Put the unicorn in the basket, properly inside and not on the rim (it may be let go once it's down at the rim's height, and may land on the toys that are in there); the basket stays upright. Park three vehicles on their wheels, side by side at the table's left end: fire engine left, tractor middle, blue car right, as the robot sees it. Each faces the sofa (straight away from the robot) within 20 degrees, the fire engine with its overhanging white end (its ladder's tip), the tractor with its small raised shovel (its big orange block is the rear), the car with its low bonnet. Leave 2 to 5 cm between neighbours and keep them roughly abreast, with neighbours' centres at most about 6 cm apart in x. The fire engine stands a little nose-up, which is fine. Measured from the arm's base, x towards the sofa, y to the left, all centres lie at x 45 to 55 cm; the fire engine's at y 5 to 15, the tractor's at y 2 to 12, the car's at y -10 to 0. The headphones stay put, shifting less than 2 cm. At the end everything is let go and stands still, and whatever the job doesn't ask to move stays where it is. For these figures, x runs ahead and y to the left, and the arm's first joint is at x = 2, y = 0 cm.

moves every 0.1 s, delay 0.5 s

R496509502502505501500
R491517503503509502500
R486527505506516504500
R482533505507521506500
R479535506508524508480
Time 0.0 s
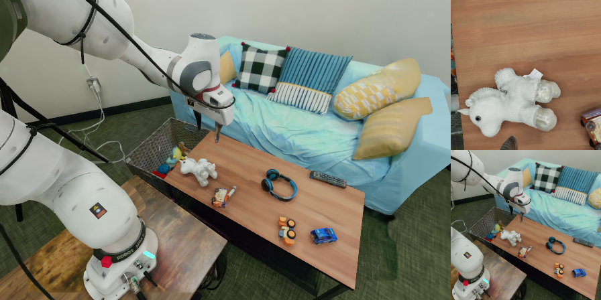C547 R481626396499600502578502438090e425505309

R479535506508525508480
R480534506508525509489
R481534505507526509500
R482533505507526510500
R482534505506526510500
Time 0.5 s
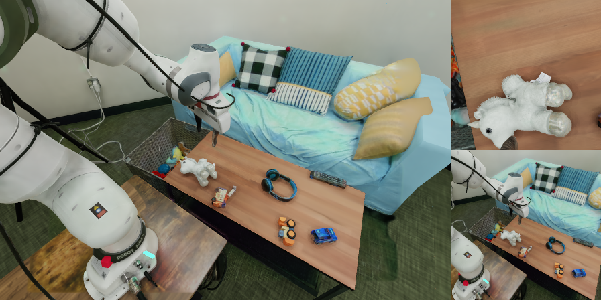C547 R477634398495599509566510426081e426505312

R483534505506525510500
R484534504505524511500
R486535504505523511500
R487535504505522511500
R488536504505521512500
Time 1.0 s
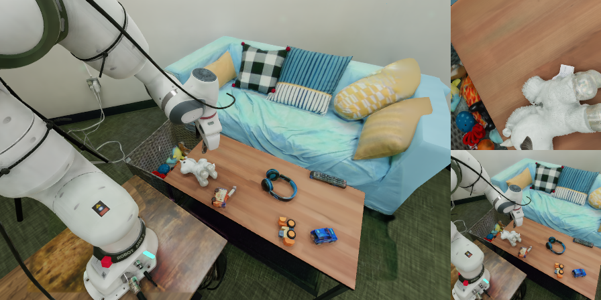C547 R470648401487597523534526410070e431506319

R490535507505521512500
R496525508503515508500
R497523510503512507500
R496520511503511507500
R494519511504511508500
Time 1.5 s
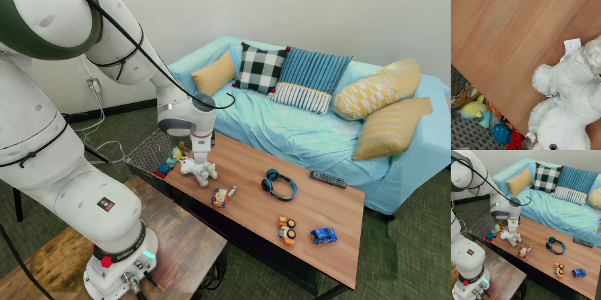C547 R463659401481592533504534406070e435509327

R494516510503508507500
R495514509503505505500
R497512509502503503500
R498510508502502502500
R498510508502501502500
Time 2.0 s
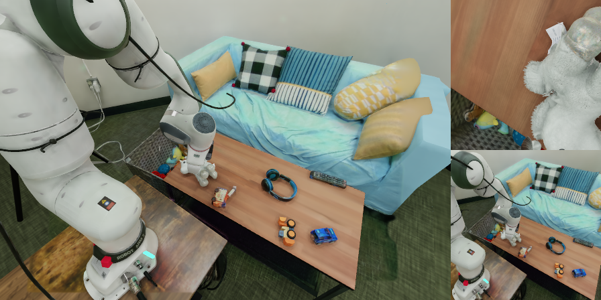C547 R461668402479589539482536408070e439512336

R497510507503500502500
R497509507503500502500
R498507506
R499504506
R500501506
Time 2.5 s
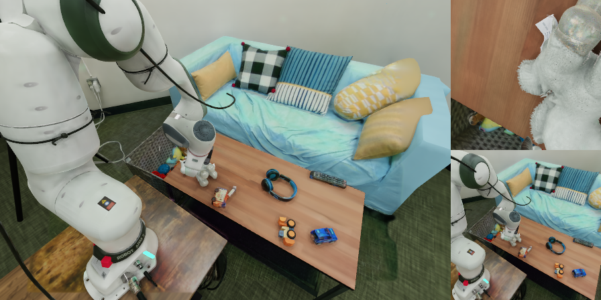C547 R460672403478589541476535409070e441515341

R500500506
R500499506
R500500504
R500500502
hold
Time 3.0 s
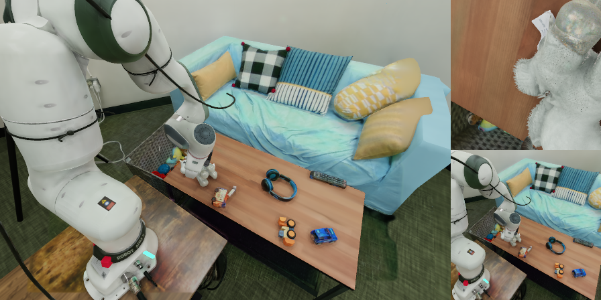C547 R459675403477588541476536410070e443516344

hold
hold
hold
hold
hold
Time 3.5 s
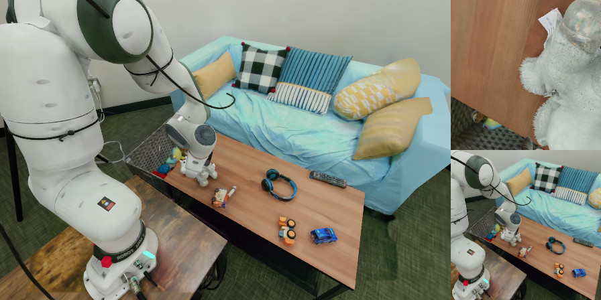C547 R459675405476587543476537411070e443517344

R500508500
R500515500
R499526500
R499534500
R499536501
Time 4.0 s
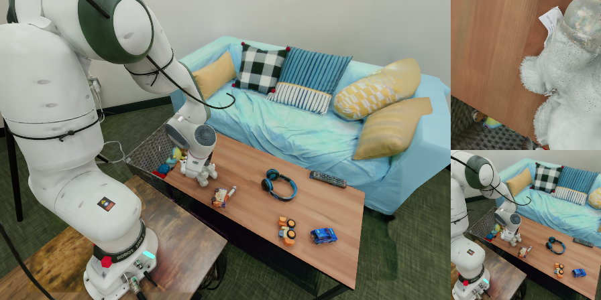C547 R459675405476587543476538410070e444517345

R500535501
R502525502
R503515502
R504507501
R504501501
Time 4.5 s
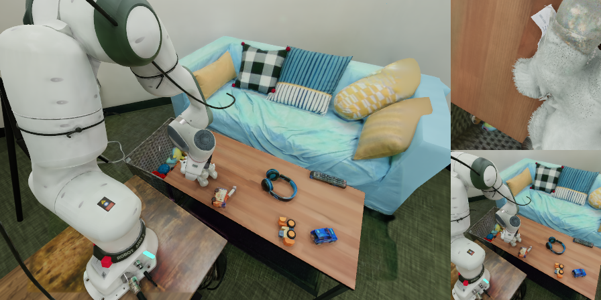C547 R458681405476587543475538411070e446520349

R501505503
R499511505
R496518507
R494524508
R493525508
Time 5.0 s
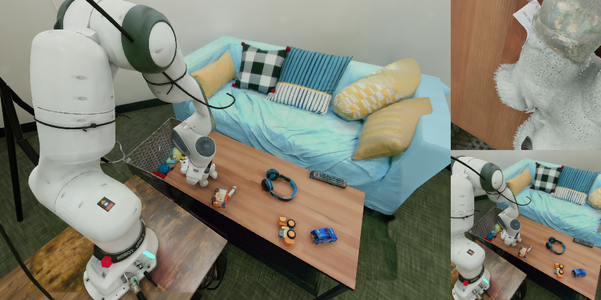C547 R458688405476587543476537410070e449526355

R493524508
R494519506
R495513504
R497508502
R497504500
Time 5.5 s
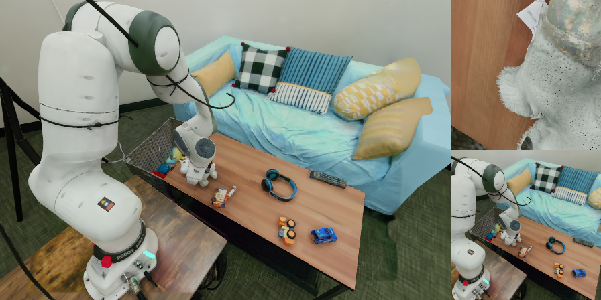C547 R457692408476587544475538411070e450529358

R497503499
R497503499
R497503499498499500495
R498503499498499500495
R499502498498499500491
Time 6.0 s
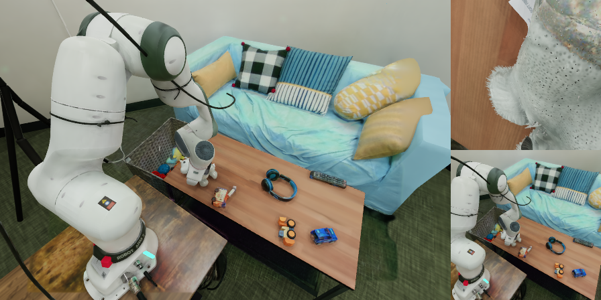C547 R456696410476587544475538411070e451533362

R501501498498500500491
R502501497498500500491
R502501497498500500491
R501501497498500500491
R501501497499500500491
R500500498499500500491
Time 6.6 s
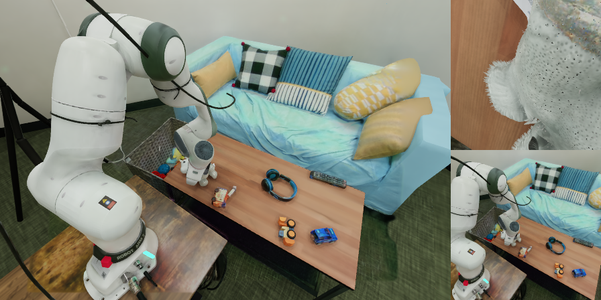C547 R455697410476587543476538411058e451533363

R500500499499500500495
R500500499500500500495
R500491499500500500495
R500483499500500500506
R500466499
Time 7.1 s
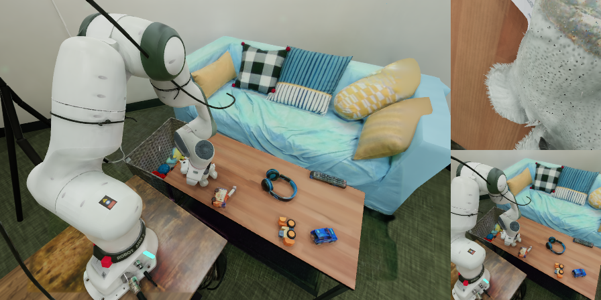C547 R456697410475587543476537410052e451533363

R499451500
R497440500
R494436499
R492449497
R491464495
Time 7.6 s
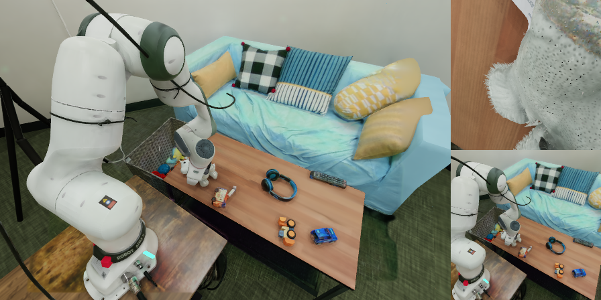C547 R457695410476588540476535409052e449530360

R491478493
R491487493
R492491495
R493491497
R495491498
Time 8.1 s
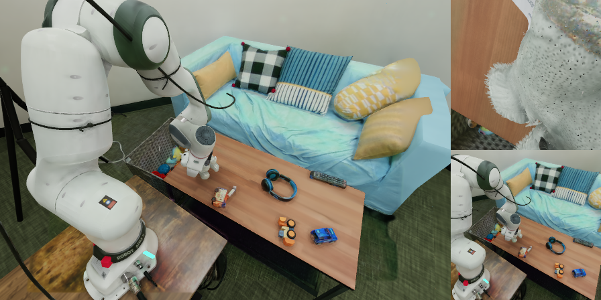C547 R458681411476588541476536410052e446523353

R497491499
R499493500
R500496500
hold
hold
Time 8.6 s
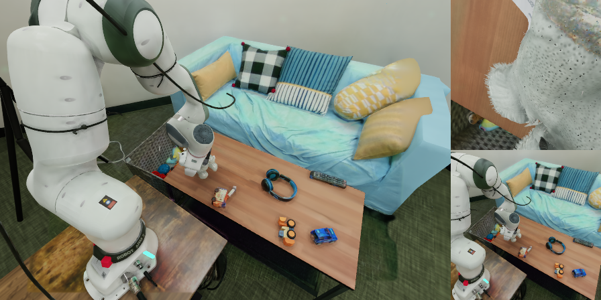C547 R456680410476588541476536410052e444521350

R499502501
R499502502
R499502502
R500503502
R500503501
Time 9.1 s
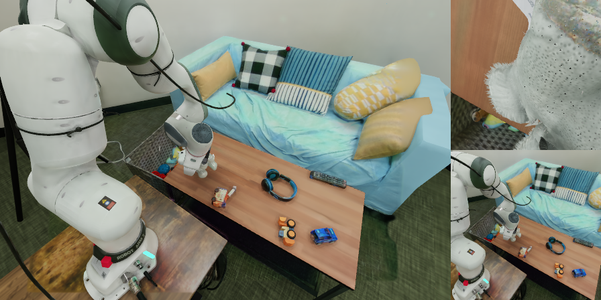C547 R456677409476588542476537410052e444519348

R501503501
R501503501
R501503501
R501502501
R501502502
R502501502
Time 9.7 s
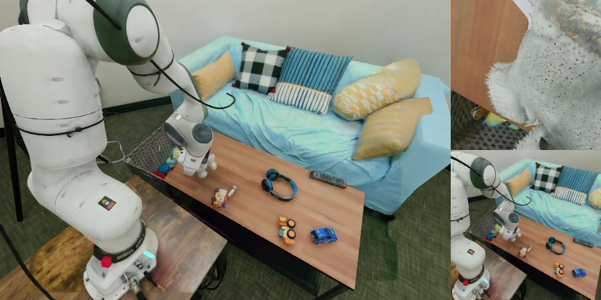C547 R455677409475587542476537410052e444519348

R502500502
R502500502
R501500501
hold
hold
hold
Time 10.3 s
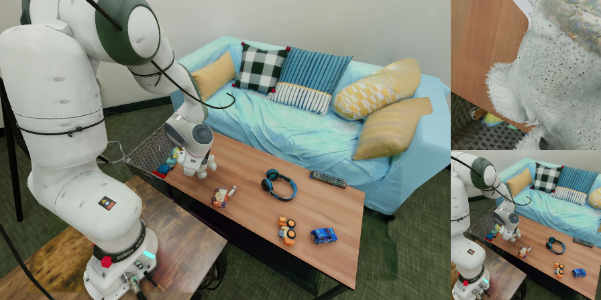C547 R455678409475587542476537410052e444519349

R494498507499498498500
R487495515497496497500
R478493525494493495500
R471492531492491492500
R467492535491490491500
R465494536491490490500
R467496536492490490500
R469498536493490490500
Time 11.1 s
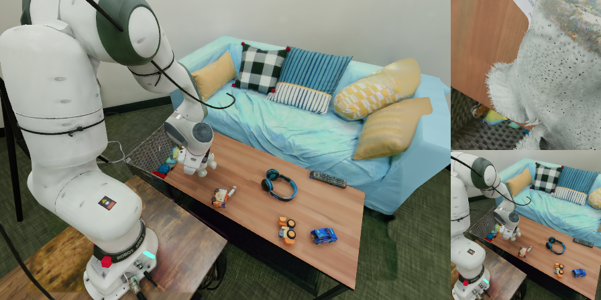C547 R454677412474588541479536409052e442520350

R471500536494490491500
R472501536494490492500
R474502537495490492500
R473503538495489493500
R470503538495489494500
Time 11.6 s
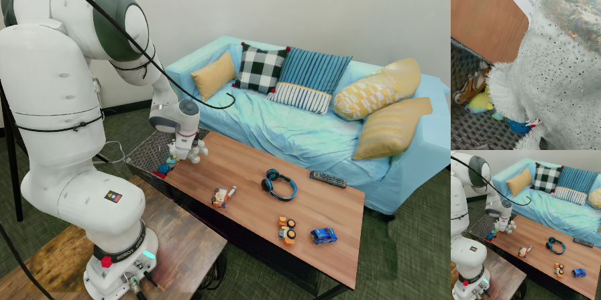C547 R440674426478594527497527404052e435520353

R469503538495488495500
R469504539496488495500
R469504540496488495500
R469507540497488495500
R468509540497488496500
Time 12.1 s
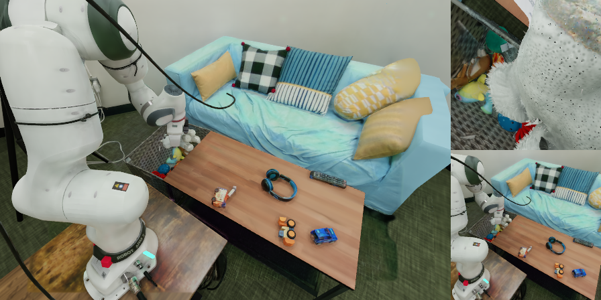C547 R429674438483597518514520403052e427523358

R468513540498487496500
R469517540498487496500
R470522538498487496500
R471527537498487495500
R473533534499487495500
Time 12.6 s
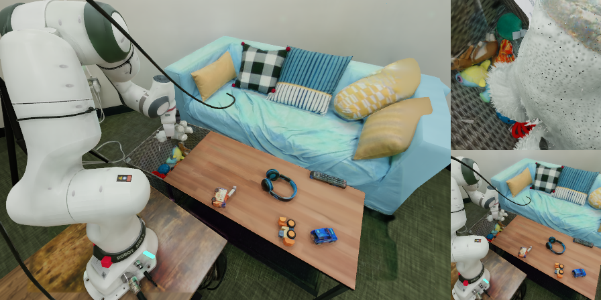C547 R417675453487598511532515406052e420530365

R474537533500487495500
R477541529500487496500
R479544526501486496500
R482547522502485496500
R484548519502485497500
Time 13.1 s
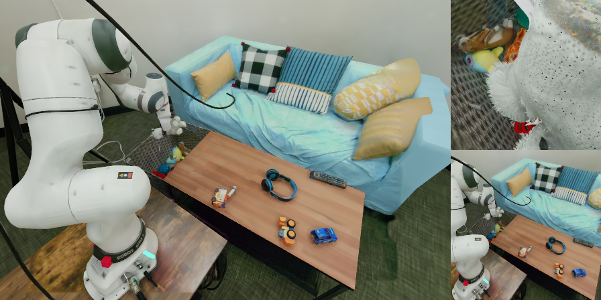C547 R408681463490599509546512412052e415539372

R485549517504484497500
R486550516505484497500
R488550514506484497500
R489551512507484497500
R490550511507484497500
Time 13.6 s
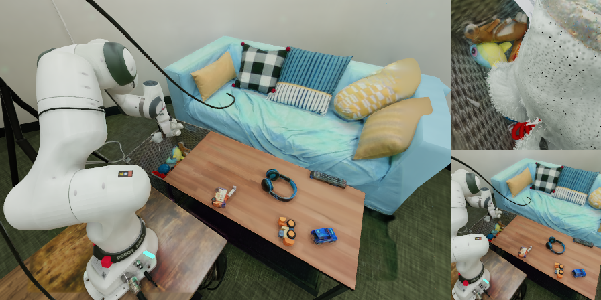C547 R403697470494600507558509419052e411554380

R490550510508484497500
R490550510507487498500
R490548510506490499500
R491536510504493500500
R491531511504494501500
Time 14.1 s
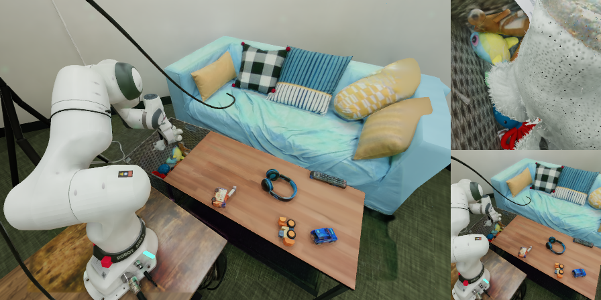C547 R401717472498599512573510432052e408570385

R491526512503496501500
R491523511503496502500
R491521510502497502500
R492515508502497502500
R492513507502497501500
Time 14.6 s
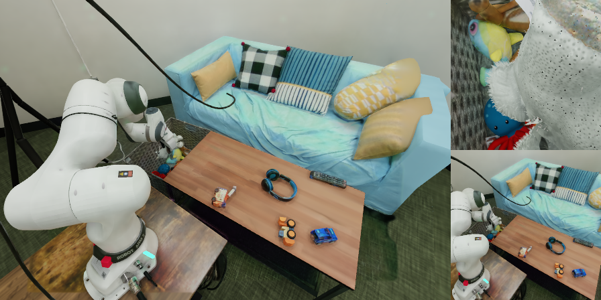C547 R401731472499599515578510438052e408583387

R492511506502497501500
R491511506502497501500
R491511505502497501500
R492511505501497501500
R492512504501497501500
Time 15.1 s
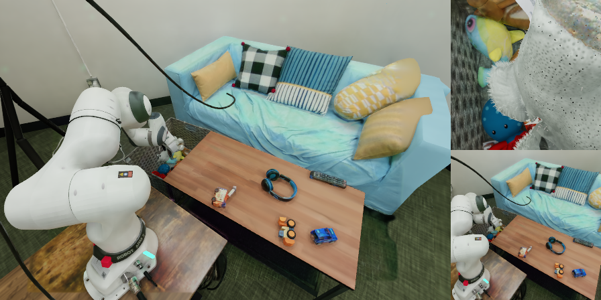C547 R401738473499599516578511438052e408590387

R492509504501498501500
R493506504501498501539
R493503504501498501539
R493501504501498501526
R493501503501498501507
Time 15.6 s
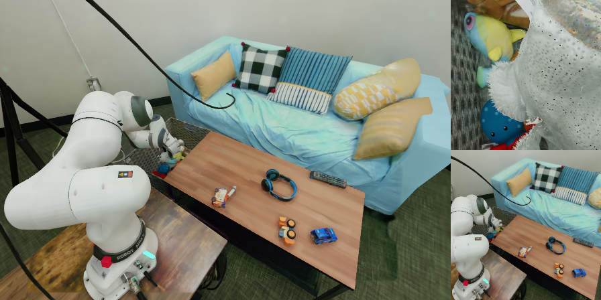C547 R400741474499599516579511439051e408594387

R493501502
R494502501
R495501500
R497501500
hold
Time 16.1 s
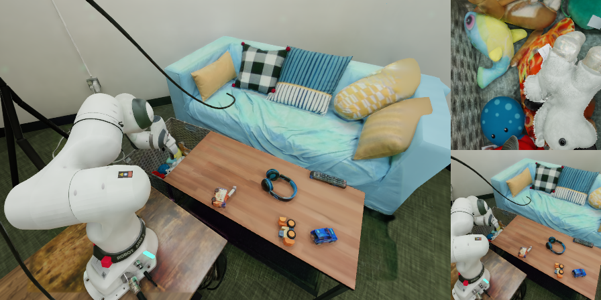C547 R400742474499599517579511439089e408596386

hold
hold
hold
hold
hold
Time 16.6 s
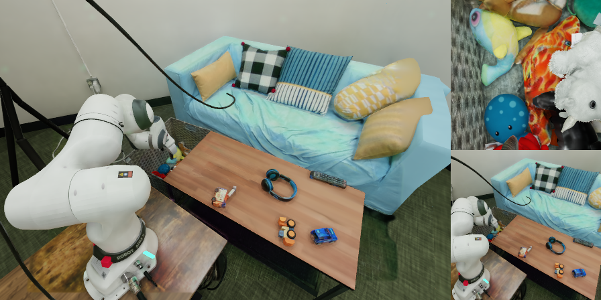C547 R398743474498599517580512441089e408597386

hold
R501488498499497501500
R501476496498495501500
R503454493496490502500
R504435489493485503500
R505419482491482503500
R505433478491486503500
R505430471491485503500
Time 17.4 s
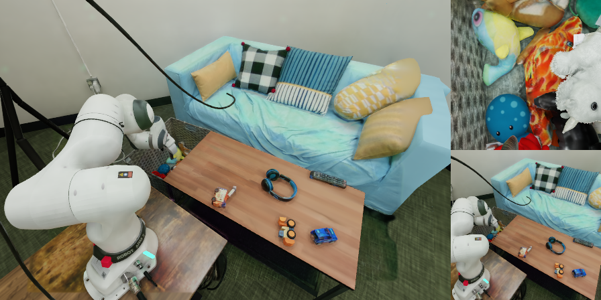C547 R398742475497598518581513443089e410594387

R506430464491483503500
R508425460491480503500
R514420455492479504500
R513438460493485503500
R517438456493485503500
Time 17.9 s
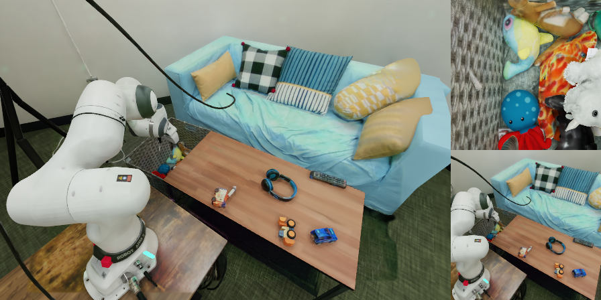C547 R399720478489598514590515459089e417576387

R521445451494484503500
R524445448495483503500
R528450446496484503500
R530455446496486503500
R530463445496487502500
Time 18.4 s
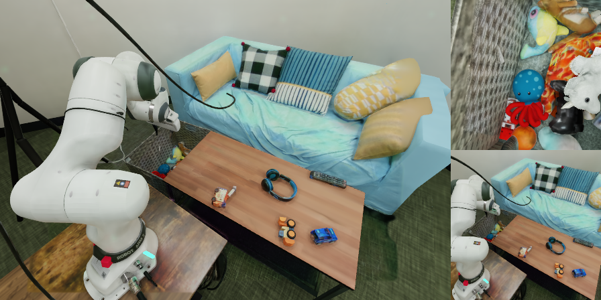C547 R403699473483598508596518477089e426558383

R529469445497487502500
R529474445497487503500
R529477445498488503500
R530479446498488504500
R530480447499489504500
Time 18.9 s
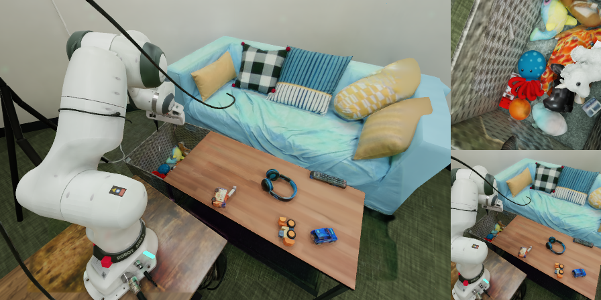C547 R412684462477597503597523496089e435544375

R529481447499489504500
R528481448500489504500
R527482448500489505500
R527483448501489505500
R528484449501490505500
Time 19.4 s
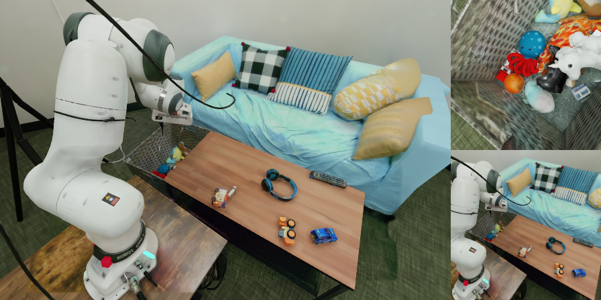C547 R425678450474597500596526513089e444535367

R528485449501490504500
R528486450502490504500
R527486450502489504500
R526487451503489504500
R526487451503490504500
